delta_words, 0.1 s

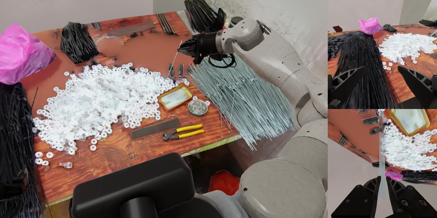R 89 591 687, -74 54 41, -33 24 -91, 16. L -415 690 246, -9 58 81, 99 2 10, 82. Camera 846, 3 82 57, 100 -4 0

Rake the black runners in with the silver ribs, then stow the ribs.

R left 2 up 1 tipaway 0 close 16
